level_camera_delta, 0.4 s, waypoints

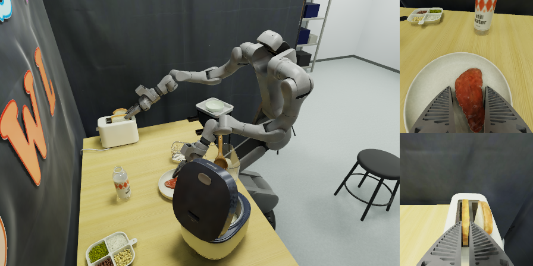R -452 770 1310, -80 53 -29, -34 0 94, 14. L -112 928 918, -55 76 -34, -52 1 85, 74. Camera 953, 0 56 83, 100 0 0

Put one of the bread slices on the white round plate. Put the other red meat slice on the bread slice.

R500500500500500500494 L499499499501500500442
